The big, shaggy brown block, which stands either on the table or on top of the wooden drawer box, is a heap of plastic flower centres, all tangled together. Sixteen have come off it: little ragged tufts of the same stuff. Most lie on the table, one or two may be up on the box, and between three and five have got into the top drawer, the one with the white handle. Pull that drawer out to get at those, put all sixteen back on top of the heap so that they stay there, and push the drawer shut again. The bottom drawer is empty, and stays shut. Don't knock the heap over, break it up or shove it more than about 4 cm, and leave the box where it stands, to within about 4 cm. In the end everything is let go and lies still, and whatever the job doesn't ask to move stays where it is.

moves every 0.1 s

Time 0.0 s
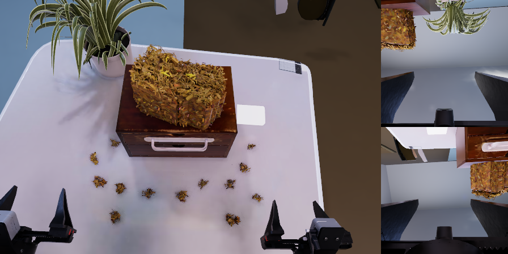C563 R559638271499519598400495500090 L427624274504509600400494504091

L503512500494504502500
L505524499489508503500
L509534498484512505465
L511537498483513506465
L512539498482514506478
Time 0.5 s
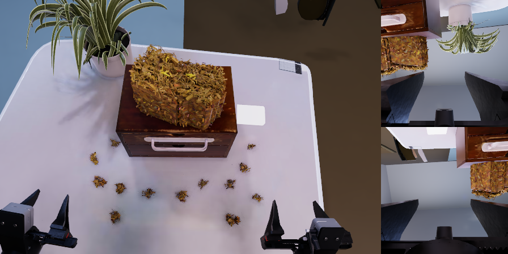C563 R559638271499519598400495500090 L429637274515529594402491519059

L511538498483514506495
L510536498485514506500
L510533499487514507500
L510533499489514506500
L509533500490514506500
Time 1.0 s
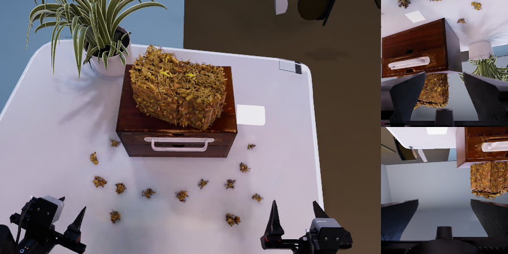C563 R559638271499519598400495500090 L433656272529556578409492540056

L509533500491514505500
L509534500492513505500
L509529501495512505500
L509528502496512505500
L509530502495512504500
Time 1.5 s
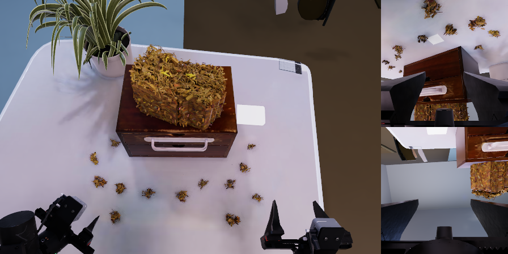C563 R559638271499519598400495500090 L437674270537570561417495556056

L508532502495512504500
L509533501495512503500
L509532500495512503500
L508530498495511502500
L507522497496508502500
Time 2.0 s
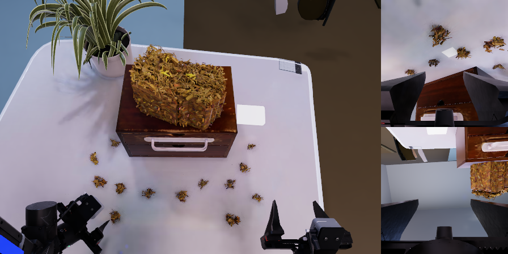C563 R559638271499519598400495500090 L440690270542578547428497569056

L507518496497507501500
L505516497497506501500
L504515496497505501500
L504513495497505501500
L503511495497504501500
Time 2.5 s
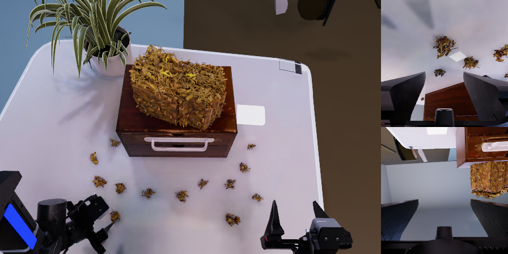C563 R559638271499519598400495500090 L442696269543580541433499574056

L503510496498503501500
L503510494497503501500
L502510495497503501500
L502509495497503501500
L502507493497502500500
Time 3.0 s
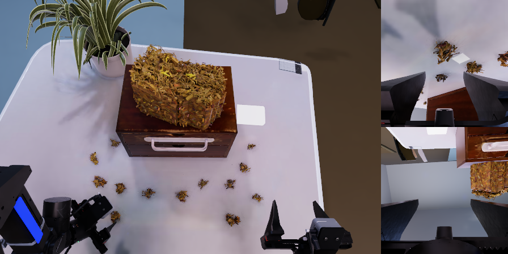C563 R559638271499519598400495500090 L442700270543582538435499576056

L501505493
L501503494
L501502495
L501502495
L501502495
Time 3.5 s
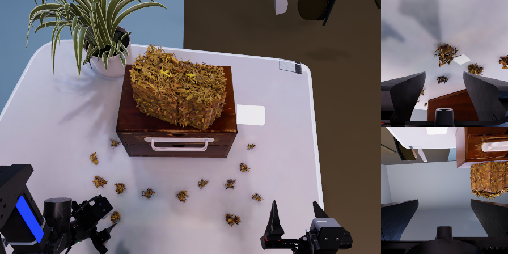C563 R559638271499519598400495500090 L442701269543582537435500576056

L502501496
L502500497
L501500497
L501500498
hold
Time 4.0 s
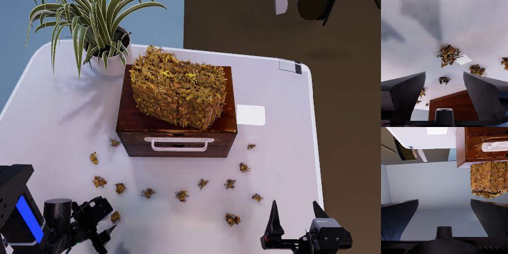C563 R559638271499519598400495500090 L443701268544582536436501577056

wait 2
L500503501
L501506501
L501507503
L501507505
L500507505
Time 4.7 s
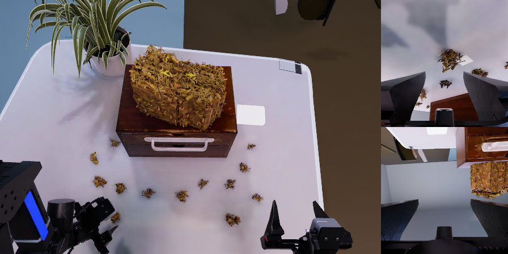C563 R559638271499519598400495500090 L443704268545582535436501577056

L500507504
L500507505
L500507505
L499505504
L499506504
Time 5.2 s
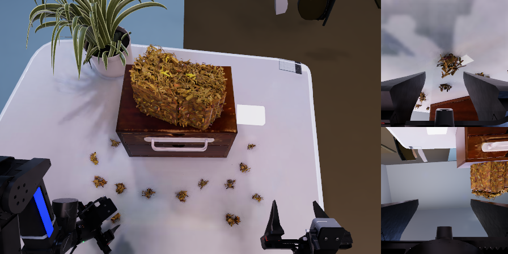C563 R559638271499519598400495500090 L444707269545582535437502577056

L499507504
L499508504
L499507504
L499507504
L499508504
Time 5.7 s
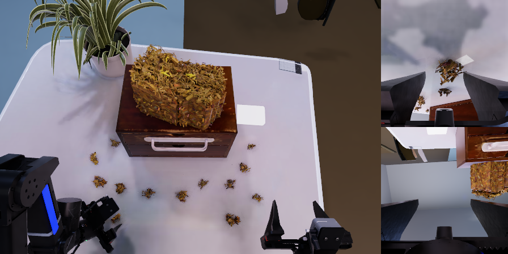C563 R559638271499519598400495500090 L445710270545582535437502577056

L499508504
L499508504
L499506503
L498506503
L498507502
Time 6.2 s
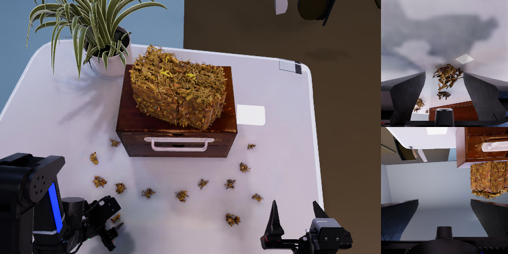C563 R559638271499519598400495500090 L445713271546581537437501578056

L500500500500500500500
L500500500500500500500
hold
hold
hold
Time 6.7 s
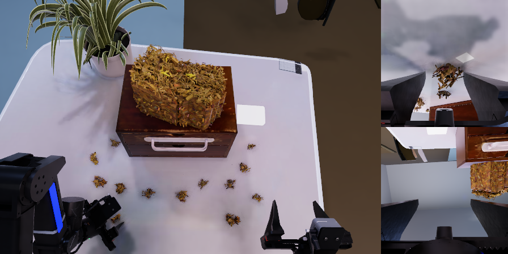C563 R559638271499519598400495500090 L446713271546581537437501578056

hold
L497502499499499502490
L495502498498498503490
L496502497497498502460
L497502497498498502460
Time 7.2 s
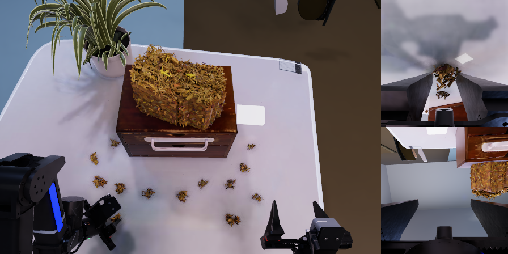C563 R559638271499519598400495500090 L445713272545581537437500577029

L497502497498499501467
L497502498499499501478
L497502497498499501478
L497502498499499501478
L498502498
L498502498
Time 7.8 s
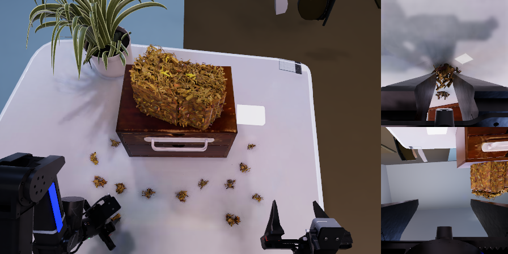C563 R559638271499519598400495500090 L445713272545581537437500577023

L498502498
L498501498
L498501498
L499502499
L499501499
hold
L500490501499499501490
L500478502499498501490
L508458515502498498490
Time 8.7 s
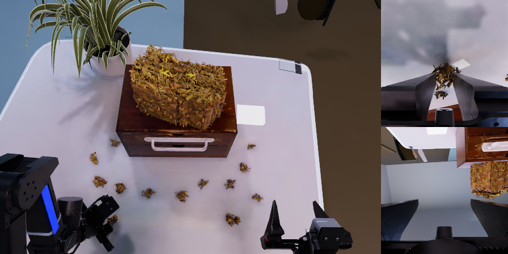C563 R559638271499519598400495500090 L443708271541584536434500575021

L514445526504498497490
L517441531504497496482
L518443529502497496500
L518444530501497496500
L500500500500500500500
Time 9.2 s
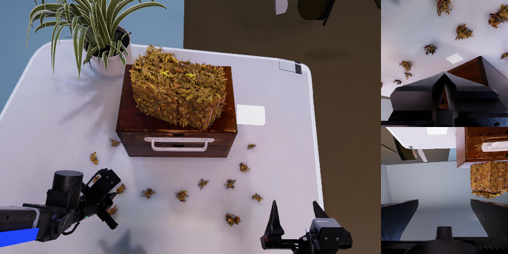C563 R559638271499519598400495500090 L449685283539582541430498571000

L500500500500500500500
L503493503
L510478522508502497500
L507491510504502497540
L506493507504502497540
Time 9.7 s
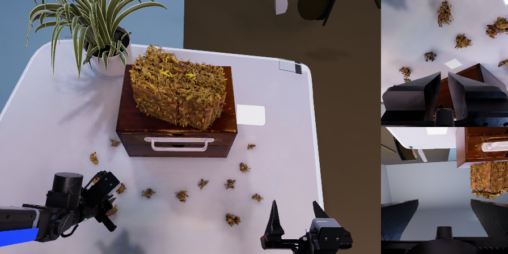C563 R559638271499519598400495500090 L447687281536585538428499570020

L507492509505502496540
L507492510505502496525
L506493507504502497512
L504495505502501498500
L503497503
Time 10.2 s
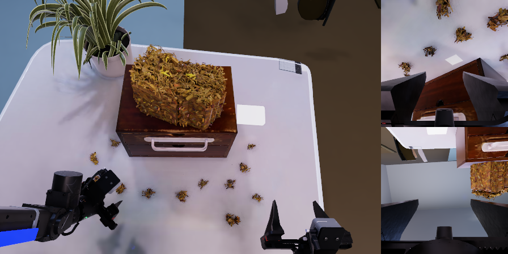C563 R559638271499519598400495500090 L448685283539583541429498571055

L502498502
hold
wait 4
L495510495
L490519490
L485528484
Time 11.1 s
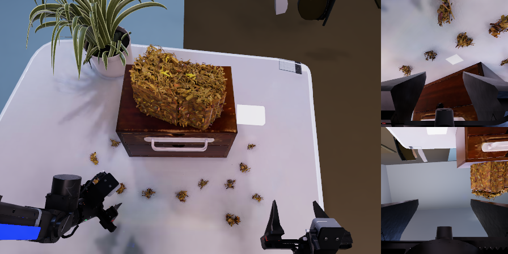C563 R559638271499519598400495500090 L446690281539583540429500570055

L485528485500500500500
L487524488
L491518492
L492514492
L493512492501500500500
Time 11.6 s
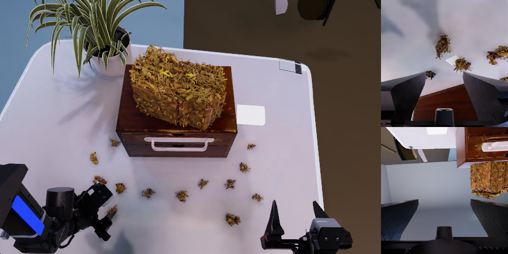C563 R559638271499519598400495500090 L441700276539582541428500570055

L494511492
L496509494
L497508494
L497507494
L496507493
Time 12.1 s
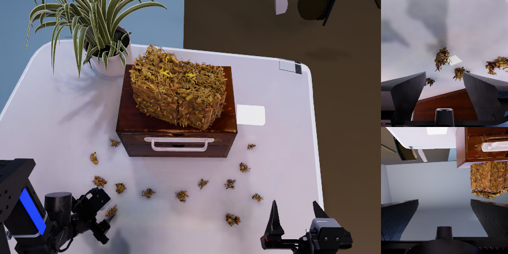C563 R559638271499519598400495500090 L439703275539582541428500569055

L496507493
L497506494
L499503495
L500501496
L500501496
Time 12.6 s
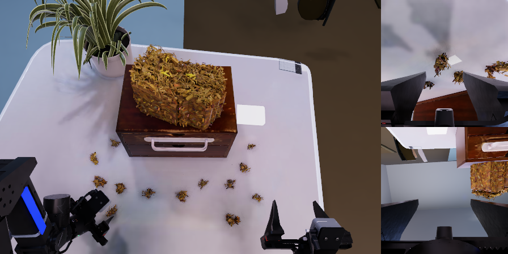C563 R559638271499519598400495500090 L438705274539582542428499570055

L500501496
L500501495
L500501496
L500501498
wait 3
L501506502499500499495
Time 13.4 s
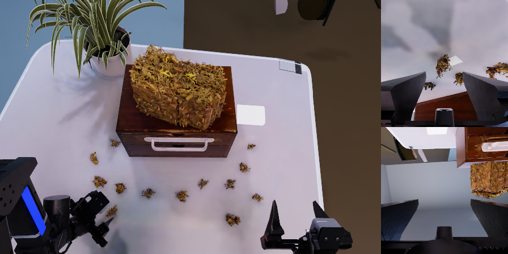C563 R559638271499519598400495500090 L438706273540582541429500570054

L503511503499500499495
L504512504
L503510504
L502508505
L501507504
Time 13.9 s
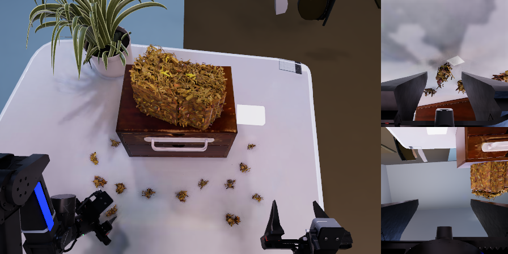C563 R559638271499519598400495500090 L440710274541582540429501571051

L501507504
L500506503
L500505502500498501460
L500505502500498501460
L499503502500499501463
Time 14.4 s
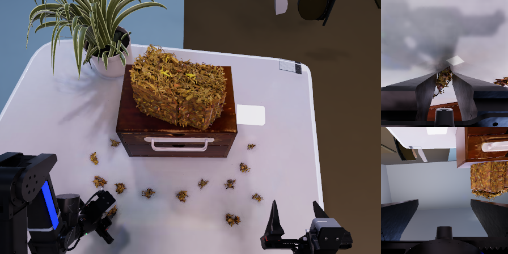C563 R559638271499519598400495500090 L441713275541582540429501570022

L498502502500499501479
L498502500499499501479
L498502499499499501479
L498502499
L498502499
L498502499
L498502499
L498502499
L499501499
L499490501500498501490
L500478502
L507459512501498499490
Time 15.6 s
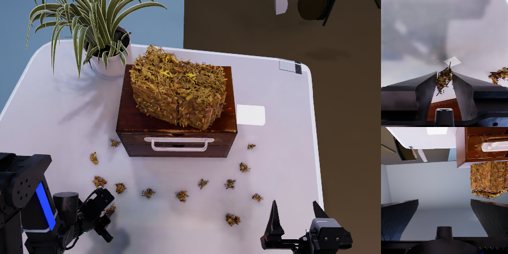C563 R559638271499519598400495500090 L440707277538582542427499569022

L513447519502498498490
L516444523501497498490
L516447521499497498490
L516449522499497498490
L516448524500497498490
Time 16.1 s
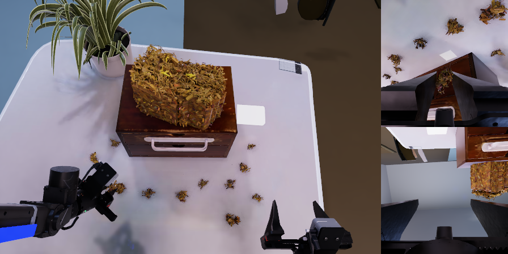C563 R559638271499519598400495500090 L447681289538580546424498565022

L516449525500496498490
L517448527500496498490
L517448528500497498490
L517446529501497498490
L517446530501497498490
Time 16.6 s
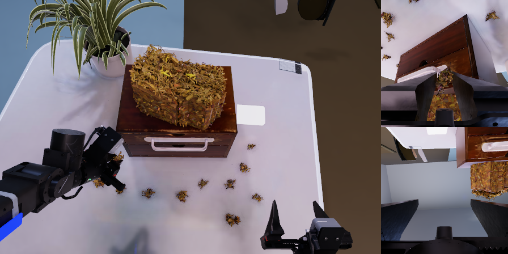C563 R559638271499519598400495500090 L455657303536579549421498561022

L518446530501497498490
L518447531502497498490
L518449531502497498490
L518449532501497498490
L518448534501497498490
